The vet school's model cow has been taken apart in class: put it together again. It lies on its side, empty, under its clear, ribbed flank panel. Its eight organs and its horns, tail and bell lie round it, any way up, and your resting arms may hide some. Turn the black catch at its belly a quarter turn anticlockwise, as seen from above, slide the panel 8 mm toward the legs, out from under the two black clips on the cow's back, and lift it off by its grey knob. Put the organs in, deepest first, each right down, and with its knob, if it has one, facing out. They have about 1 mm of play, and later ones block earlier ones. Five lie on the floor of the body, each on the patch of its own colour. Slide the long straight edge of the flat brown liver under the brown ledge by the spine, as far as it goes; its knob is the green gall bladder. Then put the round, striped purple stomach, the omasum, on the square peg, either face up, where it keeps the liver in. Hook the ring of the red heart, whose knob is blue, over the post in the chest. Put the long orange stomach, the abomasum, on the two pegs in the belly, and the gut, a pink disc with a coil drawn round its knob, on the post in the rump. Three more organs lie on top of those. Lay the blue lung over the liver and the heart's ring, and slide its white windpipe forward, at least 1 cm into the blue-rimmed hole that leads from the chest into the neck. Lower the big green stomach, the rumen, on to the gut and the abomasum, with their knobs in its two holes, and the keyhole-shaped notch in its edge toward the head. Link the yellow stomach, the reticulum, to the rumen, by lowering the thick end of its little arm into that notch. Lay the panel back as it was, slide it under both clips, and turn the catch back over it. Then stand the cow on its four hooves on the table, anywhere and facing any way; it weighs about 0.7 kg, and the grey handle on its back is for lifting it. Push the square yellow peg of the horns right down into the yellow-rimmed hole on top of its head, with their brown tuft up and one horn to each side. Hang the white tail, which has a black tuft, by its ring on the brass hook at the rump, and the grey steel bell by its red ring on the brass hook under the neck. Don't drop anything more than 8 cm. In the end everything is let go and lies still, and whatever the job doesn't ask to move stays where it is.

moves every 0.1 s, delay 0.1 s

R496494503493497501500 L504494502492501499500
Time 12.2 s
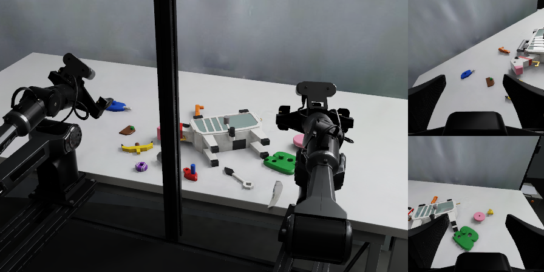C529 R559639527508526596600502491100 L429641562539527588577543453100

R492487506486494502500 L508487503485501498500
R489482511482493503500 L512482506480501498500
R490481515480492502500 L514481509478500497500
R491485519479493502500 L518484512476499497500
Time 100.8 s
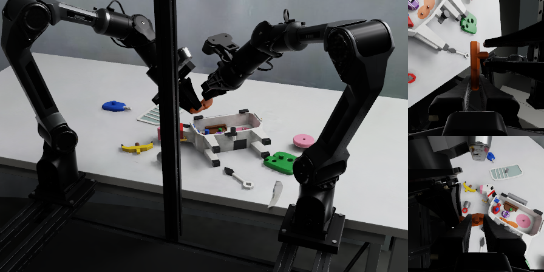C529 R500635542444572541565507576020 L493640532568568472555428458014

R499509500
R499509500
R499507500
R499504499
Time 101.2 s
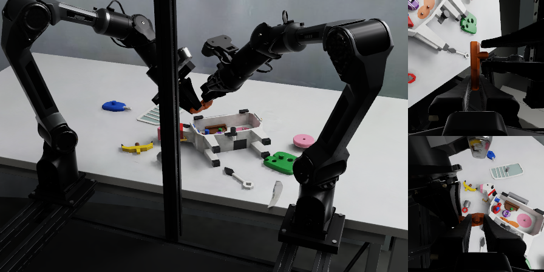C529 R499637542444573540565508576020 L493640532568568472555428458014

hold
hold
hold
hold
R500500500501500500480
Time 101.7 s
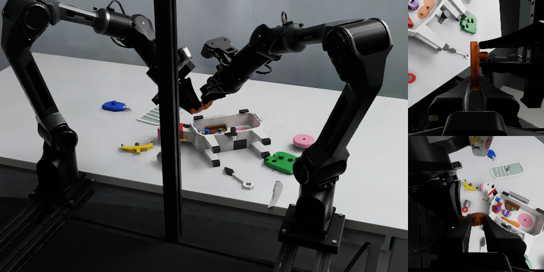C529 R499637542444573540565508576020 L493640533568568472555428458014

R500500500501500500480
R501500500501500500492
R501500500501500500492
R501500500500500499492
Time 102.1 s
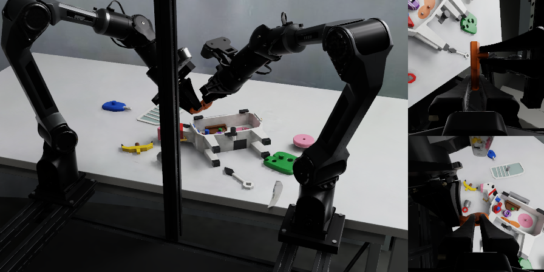C529 R499637542444573540565507576009 L493640533568568473555428458014

hold
hold
hold
hold
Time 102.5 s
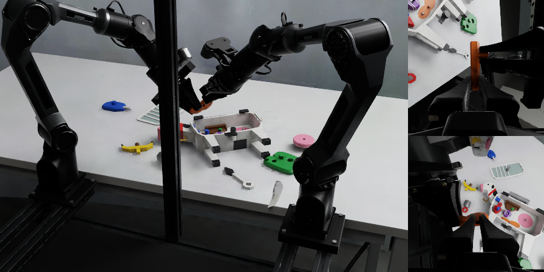C529 R499638542444573540565507576009 L493640533568568473555428458013

L500499500500500500514
L500499500500500500511
L500499500500500500507
hold
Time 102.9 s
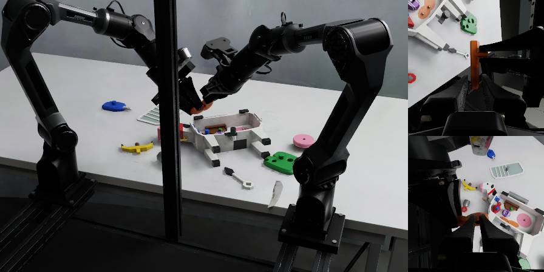C529 R499638542445573541564506576009 L493640533568568473555428458024

hold
hold
R499498500 L495494503
R499498501 L489489506
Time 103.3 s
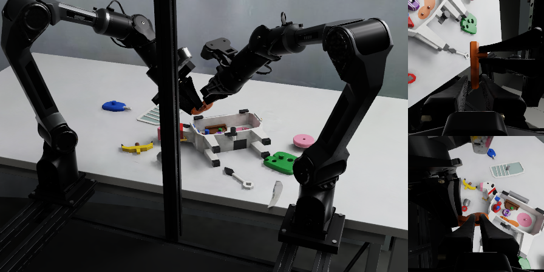C529 R499638541445574540564506576009 L493640533569567473554428458024

R499498501 L483485507
R499498501 L479484508
L484490505
L490497503
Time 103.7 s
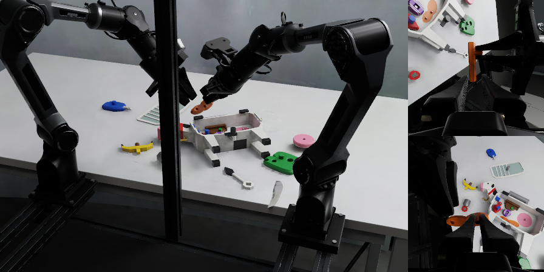C529 R499638542445573540564506576009 L489634534570566473553427458024

R506503503494503498492 L495501502
R514506505487507494492 L497502502
R522510509483511491492 L497502502
R527512511481512488492 L497502502
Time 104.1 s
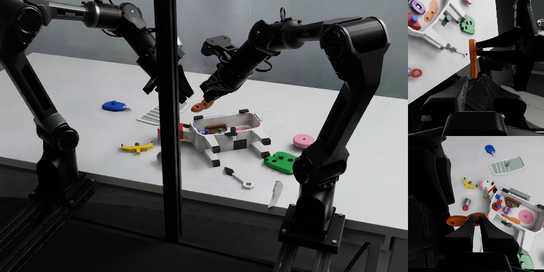C529 R501638543448577536568512573009 L488634535569567472554427458024

R527514516482513487492 L498502501
R526515520482514486492
R523519527483514486492
R520522532484514486492
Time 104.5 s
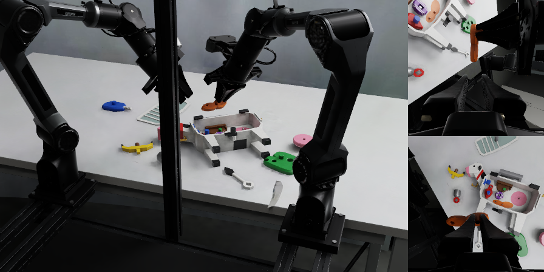C529 R508641549464590526579515559009 L488634535569567473554427458024

R515517524489510489492
R514519524490510489492
R515522527490510489492
R514521526490509490492
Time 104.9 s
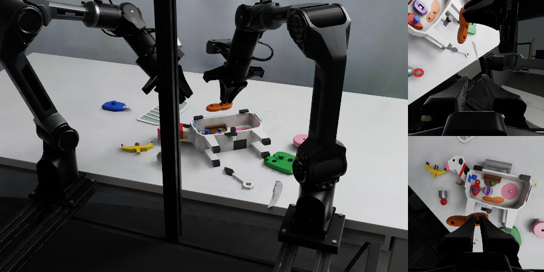C529 R511647558477596516587513547009 L488634535569567473554427457024

R517525526490510489492
R518527526490511488492
R518526523491510488492
R516529517492508490492
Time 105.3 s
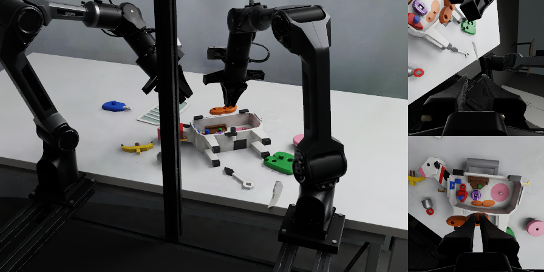C529 R514655567489599508593507536009 L488634535569567473554427457024

R514529511494506492492
R512528507495504493492
R510525506496503494492
R508516505498502496492
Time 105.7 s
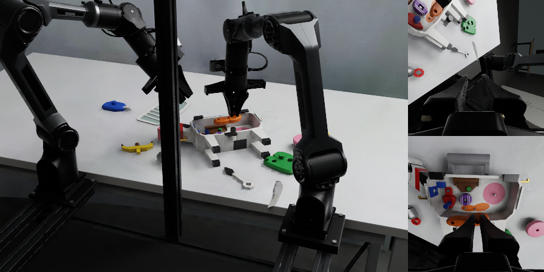C529 R517664571497600501595502530009 L488634535569567473554427457024

R507513503499502498492
R506512502
R506513501
R506514500
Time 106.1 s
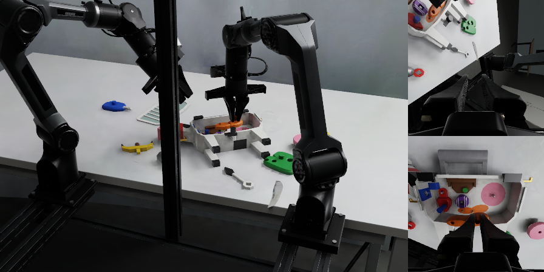C529 R518668571499600499596501529009 L488634535569567473554427457024

R506515499
R506514498
R505514498
R505512498
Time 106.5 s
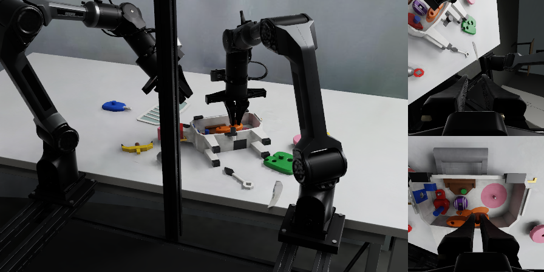C529 R518671571499600499596501529009 L488634535569567473554427457024

R505509499
R505507499
R505506499
R505506499
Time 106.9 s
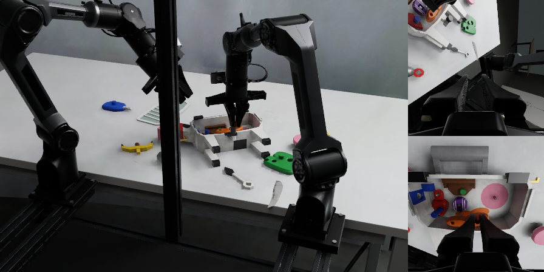C529 R518672571499600499596501528009 L488634535569567473554427457024

R505506498
R505505499
R504503500
R502501500
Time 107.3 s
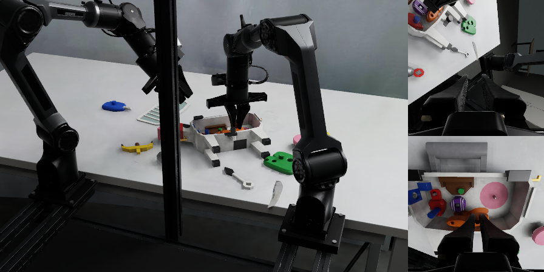C529 R519673571500600499596501528009 L488634535569567473554427457024

hold
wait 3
R500502500
R501505500
R501506500
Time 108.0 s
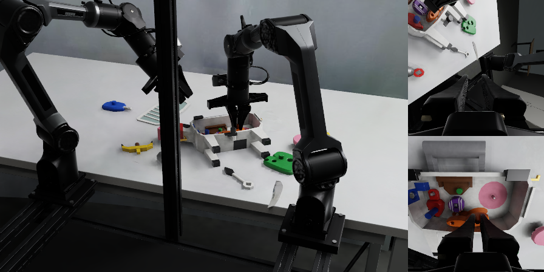C529 R519674571500600499596500528009 L488634535569567473554427458024

R501505501
R501503501
hold
hold
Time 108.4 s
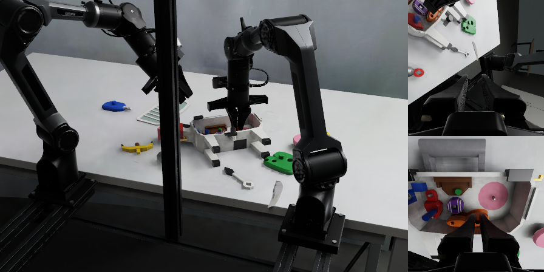C529 R520675571500600499596500528009 L488634535569567473554427458024

hold
R500503500
R500506500
R500508500
R500509500
R500508500
R500506500
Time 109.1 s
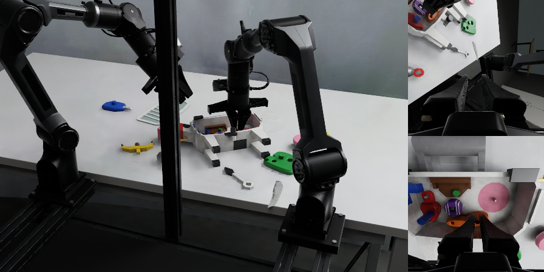C529 R520678571500600499596500528009 L488634535569567473554427458024

R500503500
hold
R500502499
hold
R500502500
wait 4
R500501500500500499514
R500501500500500499510
R500501499500500500506
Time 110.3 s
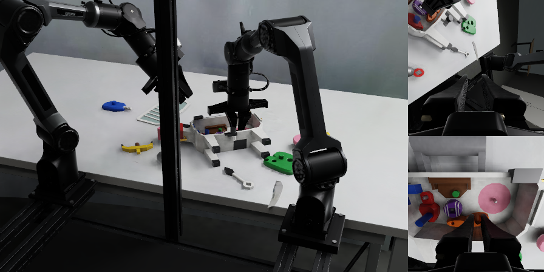C529 R519678571500600499596500528016 L488634535569567473554427458024

R501501499
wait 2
R501487499
R501473498
R512461497503503499540
R522450498508506498540
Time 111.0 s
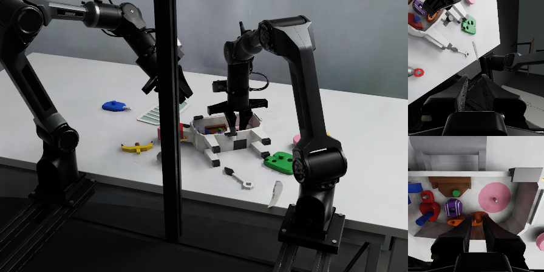C529 R520677571501600499596500528027 L488634535569567473554427458024

R532453498512509498540
R537464493513511498521
R536472492513510499508
R535475492515510499500
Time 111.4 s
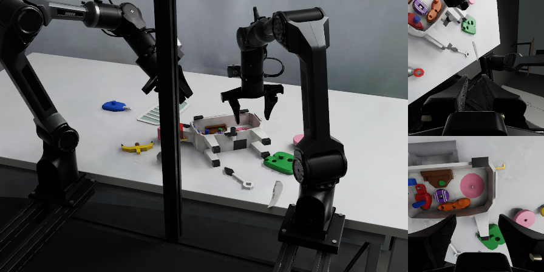C529 R531666568504600508598494519074 L488634535569567473554427458024

R534475491517510499500
R532476490517510500500
R533478489518510500500
R534480488519510500500
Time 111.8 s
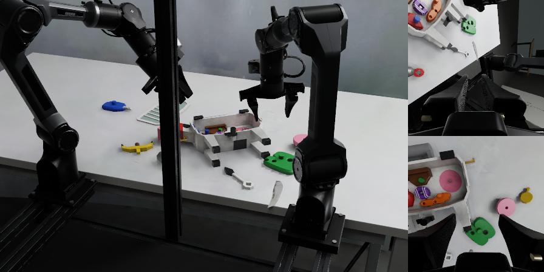C529 R543661564508597522599490507075 L488634535569567473554427458024

R529482490516508500500
R529485495519509501500
R531487498522510501500
R528493503524509504500
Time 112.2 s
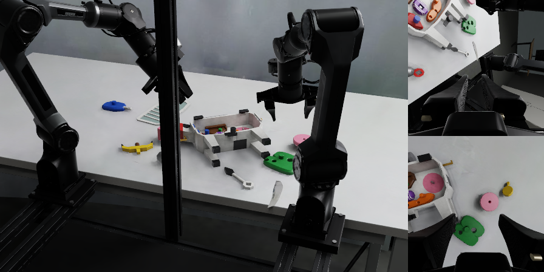C529 R554659559512592537599490495075 L488634535569567473554427458024

R522497507525507506500
R504508510521502510500
R491515511517498513500
R488510510512497510500
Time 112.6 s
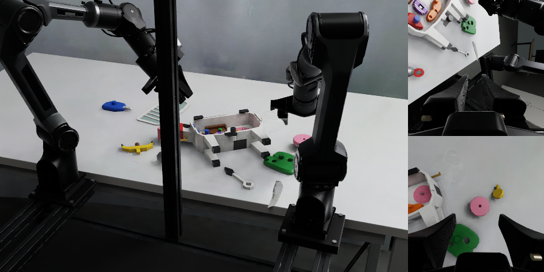C529 R561663559508583555599499486075 L488634535569567473554427458024

R495511510508499505500
R501512509506501502500
R502510508505502500500
R506507506504503497500
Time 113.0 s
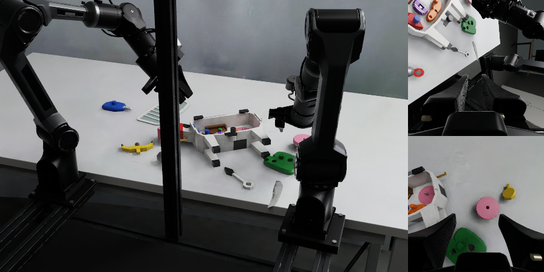C529 R559670560501579561599507489075 L488634535569567473554427458024

R509504504503504496500
R509503503502503496500
R507501503502502496500
R506501503502501497500
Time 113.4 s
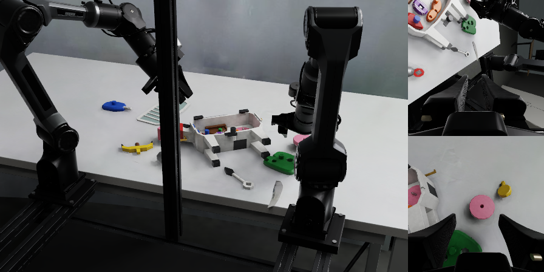C529 R562673560507578562599503485075 L488634535569567473554427458024

R505500504502502497500
R505501504502502498500
R505500504502502498500
R502498504
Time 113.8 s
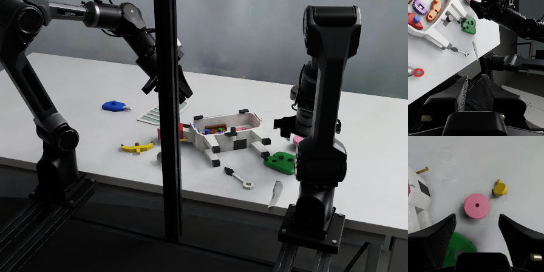C529 R564675559511578562598500482075 L488634535569567473554427458024

R500496504
R500495504
R499495504
R499495504
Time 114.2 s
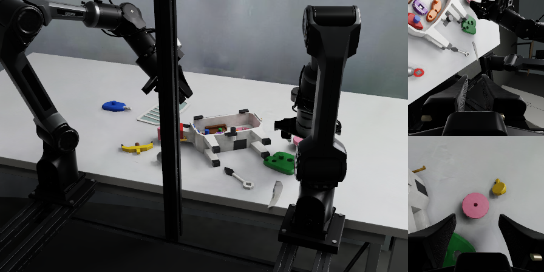C529 R565676559512578562598500482075 L488634535569567473554427458024

R499495505
R499495504
R499495504
R499496504
R500496504
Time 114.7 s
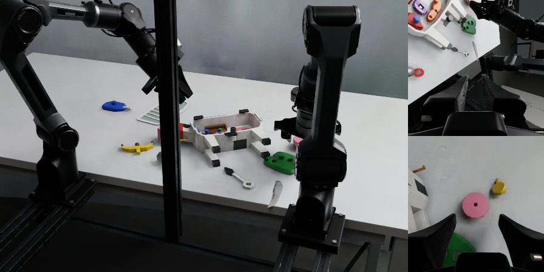C529 R564676559512578561598500482075 L488634535569567473554427458024

R500496504
R500496503
R500497502
hold
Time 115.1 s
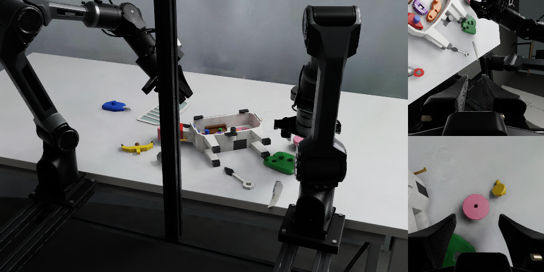C529 R564675560512577562598500482075 L488634535569567473554427458024

hold
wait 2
R500506507500499500500
R501511512500498500500
R501513512
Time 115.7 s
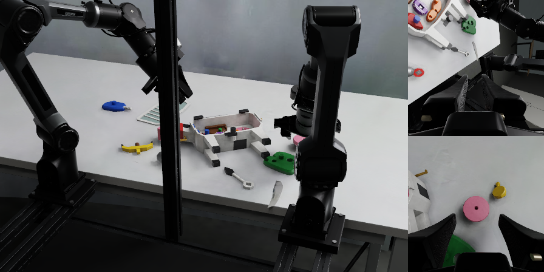C529 R564675561511577563598500482075 L488634535569567473554427458024

R501514510
R502514508499499500500
R502513507
R502512506
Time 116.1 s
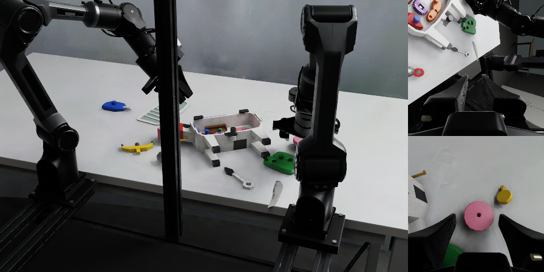C529 R564678565510576564599500485075 L488634535569567473554427458024

R502511505
R503511504
R503511504
R503510503
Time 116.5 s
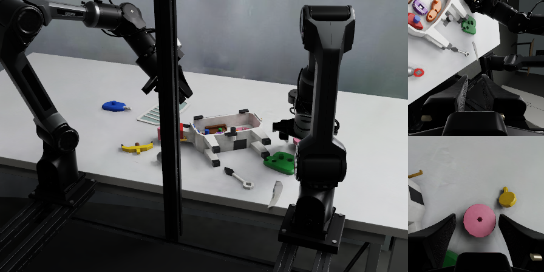C529 R564680567510576564599500485075 L488634535569567473554427458024

R502508501
R502506499
R502505498
R502505498
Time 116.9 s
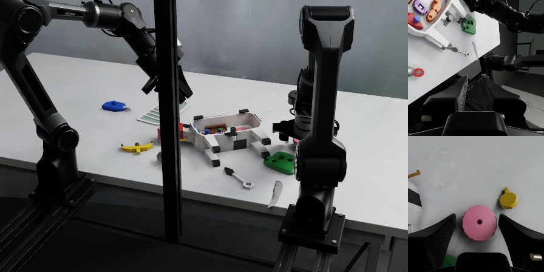C529 R564681568510576564599500485075 L488634535569567473554427458024

R502505498
R501504499
R500503499
hold
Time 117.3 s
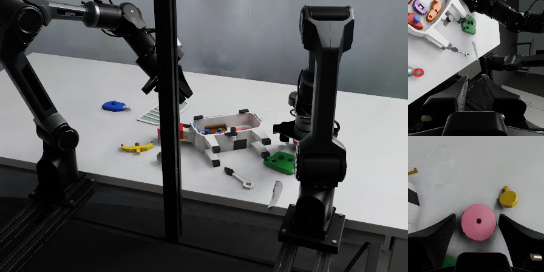C529 R565682568510577563599500485075 L488634535569567473554427458024

hold
hold
hold
R500500500500499500460
R500500500500499500460
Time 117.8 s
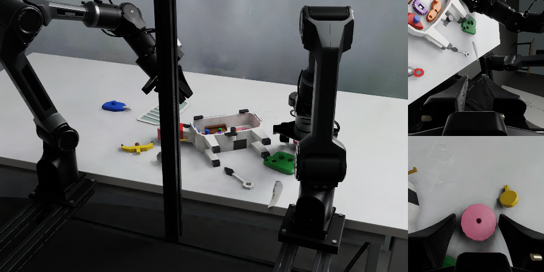C529 R565683568510577563599500485067 L488634535569567473554427458024

R500500500500500500460
R500500500500500500460
R500500500500500500460
R500500500500500500460
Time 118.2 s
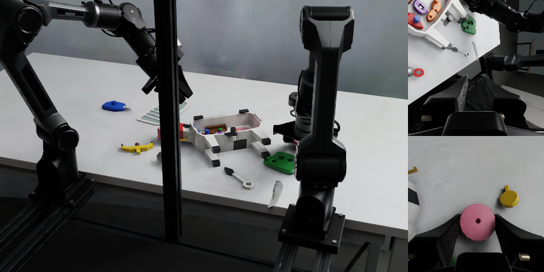C529 R565683568510577563599500485057 L488634535569567473554427458024

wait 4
R501491498499504503490 L510496504496498496500
R502483497499507506490 L521492508493495491500
R501482494498512510490 L530489515490493486500
R501486493497516513490 L534486520490491483500
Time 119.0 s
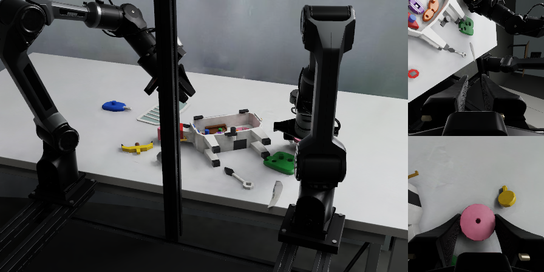C529 R565680567510578562598503481057 L490633536572563471552423463024

R499490491496518516490 L534485528491489483500
R497491491496518517490 L533486532492488483500
R494490492497518518490 L530487537493486484500
R491490493497517518490 L528487541495485484500
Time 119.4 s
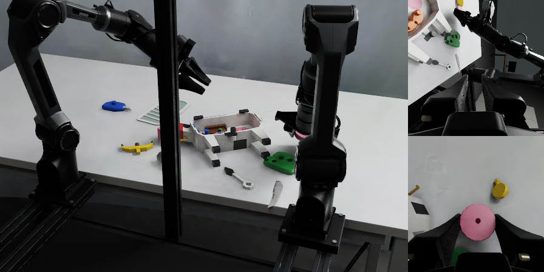C529 R565677565509582557591516463057 L500630543585546474541411479024

R489489494498517519490 L524488544496484485500
R487488494498516520490 L521490545496484486500
R485486494498515520490 L514492532498489490500
R483485495498514521490 L508494519500494494500
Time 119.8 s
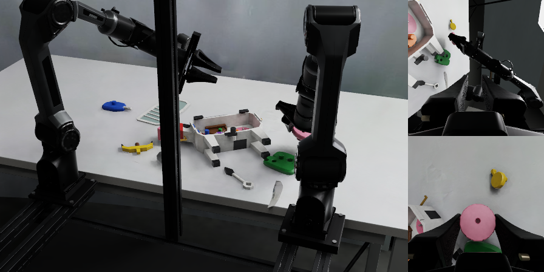C529 R562675563503584554577532445057 L507628556594532488531405492024

R481484496498513521490 L504496509501498497500
R479483496498513522490 L503497505
R477482496498512522490 L503498505
R475482496498512523490 L503498504
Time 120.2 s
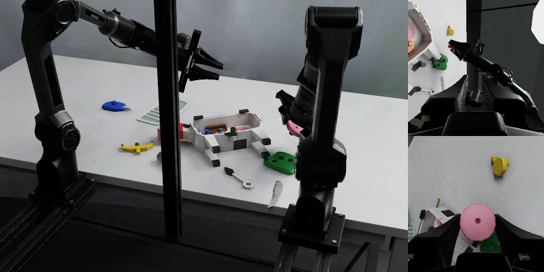C529 R557670562493585552559545433057 L508627558595529490528404493024

R474482496498511523490 L502498504
R473482496498510524490 L502498502
R472481496497509524490 L501499501
R471481496497509524490
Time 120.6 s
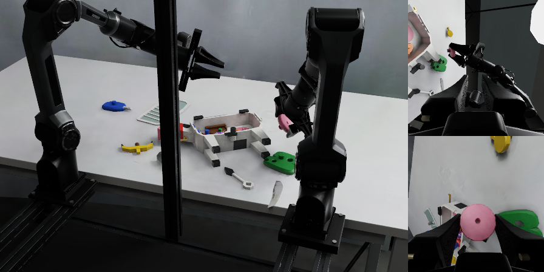C529 R550666561480583551537555425057 L508627559596528491527404493024

R471480496496508524490
R470480495496508524490
R470479495496507525490
R470478495496506525490
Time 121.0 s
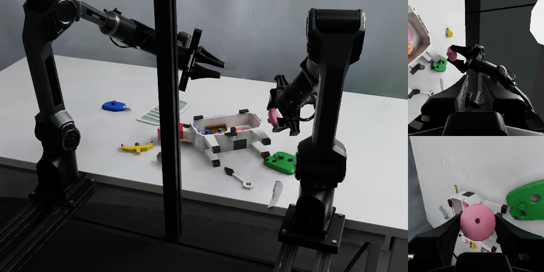C529 R542662560466579551514558419057 L508627559596528491527404492024

R470476495496506525490
R470474495496505525490
R471471496496505526490
R471470496497504526490
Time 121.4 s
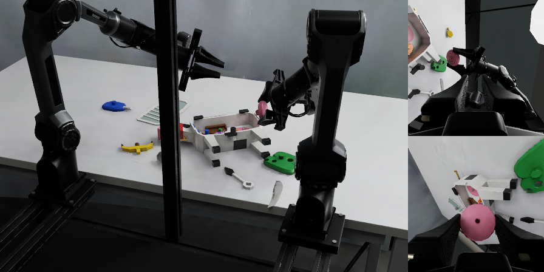C529 R534656559451571550492554416057 L508627559596528491527404492024

R472466498497504526490
R473464498498504526490
R476464498498503525490
R479465498499502523490
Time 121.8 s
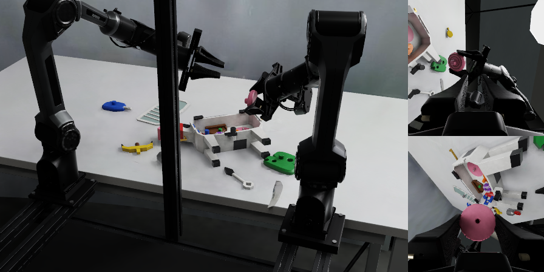C529 R526648559438559552473546415057 L508627559596528491527404492024

R482469497499501520490
R487477497500500513490
R489479497501499511490
R490480497501499510490
